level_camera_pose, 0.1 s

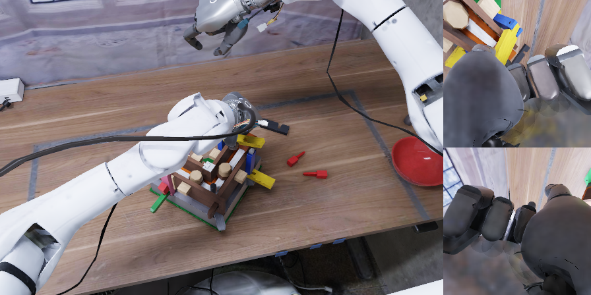R -29 518 615, -13 95 26, 92 22 -32, 25, tips -31 -140 247, -30 -176 249, -8 -135 151, 11 -139 143, 32 -146 135. L 43 688 491, -16 98 13, 49 -3 87, 19, tips -20 153 238, -20 180 239, 0 141 147, 18 144 139, 35 150 128. Camera 883, 0 83 56, 100 0 0
R493629404487595526592522468025t500500500i500500500m500500500r500500500l500500500 L511672373484598513549497587019t500500500i500500500m500500500r500500500l500500500

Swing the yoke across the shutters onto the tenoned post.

L512673372477596517549497587000i500501500
